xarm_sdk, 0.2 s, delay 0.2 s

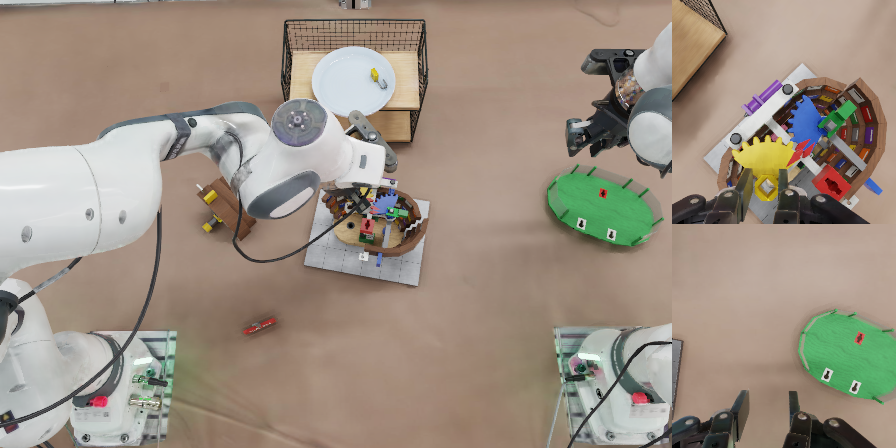R 361 -408 281, 1 -1 -100, 0 -100 1, 34. L 315 17 208, 13 -21 -97, -83 -56 1, 21. Camera -41 28 1065, 32 2 -95, -1 -100 -3
right.set_servo_cartesian([360.7, -408.0, 281.0, 179.7, -0.3, 0.1])
right.set_gripper_position(347)
left.set_servo_cartesian([315.0, 17.2, 207.6, 179.6, -14.4, -55.6])
left.set_gripper_position(209)

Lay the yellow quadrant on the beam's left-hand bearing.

right.set_servo_cartesian([361.0, -407.9, 281.0, 179.7, -0.3, 0.1])
right.set_gripper_position(350)
left.set_servo_cartesian([311.3, 18.0, 190.3, 179.9, -14.7, -56.2])
left.set_gripper_position(2)
